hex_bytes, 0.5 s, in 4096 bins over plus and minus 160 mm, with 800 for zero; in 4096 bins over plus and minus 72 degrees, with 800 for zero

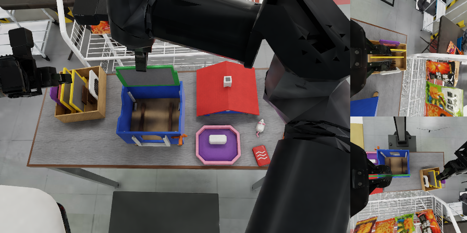R -155 563 375, -20 98 1, 4 0 100, 6. L -454 687 428, -3 88 47, 100 0 8, 17. Camera 839, -11 92 37, 99 12 0

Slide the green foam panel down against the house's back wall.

7DF802893800800800FFF800800800800800800CE5
